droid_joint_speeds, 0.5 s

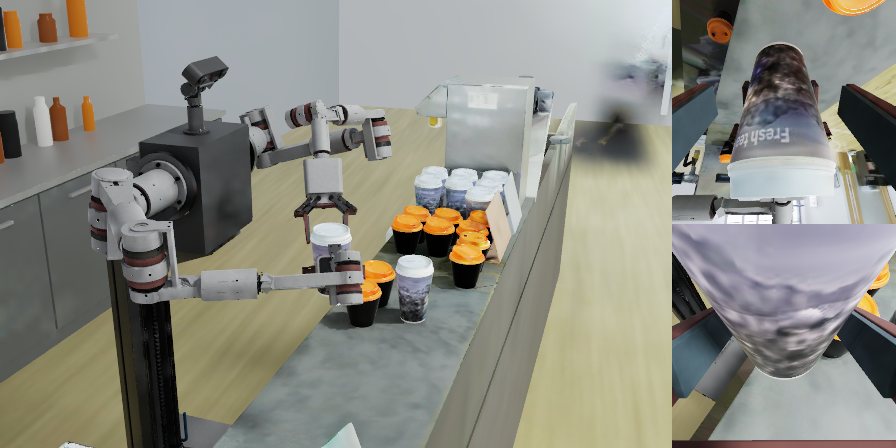R joints -7 43 8 -73 144 91 -90, 453 -244 156, -38 78 -50, 90 44 0, 67. L joints -18 101 -14 -86 -86 72 142, 424 -190 214, 26 -52 -81, 90 43 1, 76. Camera 983 -1679 837, -32 88 -34, 94 34 0

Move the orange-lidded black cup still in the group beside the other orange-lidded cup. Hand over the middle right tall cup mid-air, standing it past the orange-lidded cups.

[-0.11, -0.28, 0.02, 0.34, 0.00, -0.01, -0.14, 0.17, -0.12, -0.42, -0.04, -0.68, 0.22, 0.25, -0.89, 0.00]
